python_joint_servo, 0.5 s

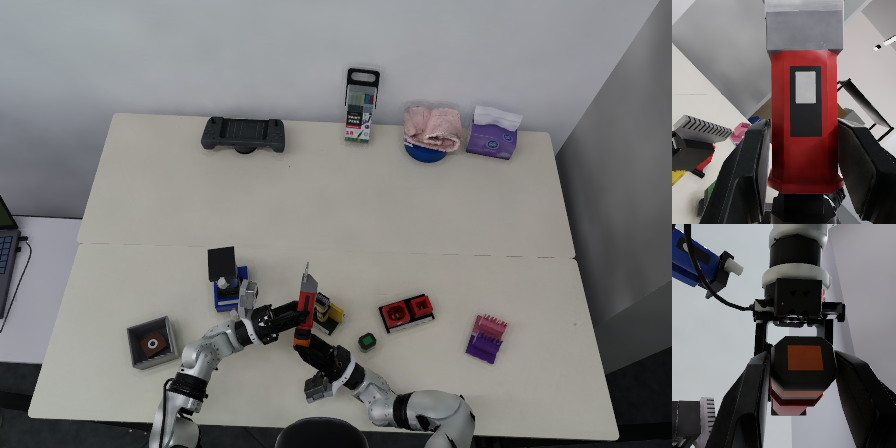R joints -62 -32 105 7 -46 51 -55, 275 56 152, 39 82 41, -72 0 69, 36. L joints -39 45 -20 15 -90 34 -50, 323 54 198, 31 -91 28, -68 -1 74, 36. Camera 26 -6 1099, 47 1 -88, 4 -100 1
right.servo_j([-1.078, -0.557, 1.832, 0.118, -0.802, 0.891, -0.968])
right.gripper.move(0.036)
left.servo_j([-0.679, 0.777, -0.347, 0.258, -1.577, 0.593, -0.870])
left.gripper.move(0.036)

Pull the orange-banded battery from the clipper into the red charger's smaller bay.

right.servo_j([-1.030, -0.523, 1.870, 0.136, -0.832, 0.915, -0.989])
right.gripper.move(0.000)
left.servo_j([-0.689, 0.774, -0.337, 0.265, -1.585, 0.570, -0.873])
left.gripper.move(0.000)
